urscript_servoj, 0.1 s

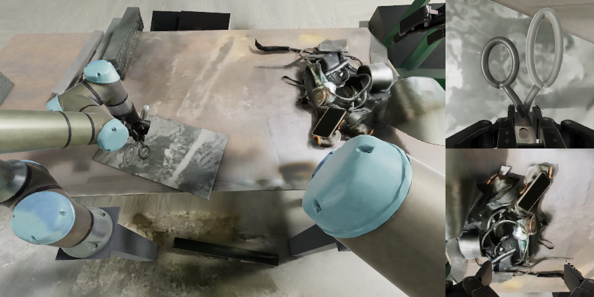R joints 45 -126 111 -94 -70 -40, 375 -497 415, 46 3 -89, 1 100 3, 88. L joints 49 -96 140 -135 -91 -41, 340 321 54, -1 0 -100, -1 100 0, 24. Camera -139 6 745, 52 -1 -86, -3 -100 0
servoj([0.7863, -2.1983, 1.9306, -1.6472, -1.2274, -0.6948]) # right
rq_move(0) # right
servoj([0.8586, -1.6773, 2.4473, -2.3530, -1.5839, -0.7088]) # left
rq_move(185) # left

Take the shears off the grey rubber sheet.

servoj([1.0188, -1.6138, 2.3210, -2.2857, -1.5827, -0.3606]) # left
rq_move(254) # left
